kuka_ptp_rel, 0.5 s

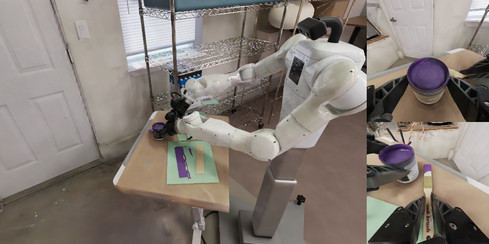R joints -49 -55 42 -67 36 37 21, 603 -164 17, 55 39 -74, 58 -81 0, 15. L joints 57 -89 -54 -59 -19 26 1, 628 -60 42, 77 -41 -50, -47 -88 0, 75. Camera 386 803 666, 11 -83 -54, -99 -13 0

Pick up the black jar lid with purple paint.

R: PTP_REL {A1 -2.82, A2 6.19, A3 3.99, A4 -9.87, A5 3.13, A6 0.30, A7 -0.23}
R: GRIP(37.8)
L: PTP_REL {A1 6.61, A2 5.71, A3 -1.15, A4 -18.89, A5 -1.52, A6 15.64, A7 1.77}
L: GRIP(85.0)
